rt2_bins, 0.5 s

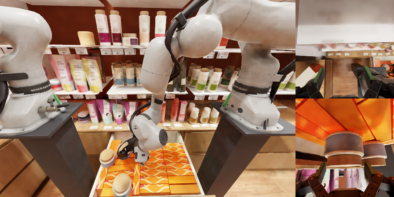R 20 135 265, 37 64 -67, -87 50 0, 91. L 137 683 956, 49 -1 -87, 1 -100 2, 91. Camera -427 -3 851, 89 -3 -46, -2 -100 1

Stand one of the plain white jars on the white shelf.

0 128 128 128 128 128 128 0 128 128 128 128 128 128 0
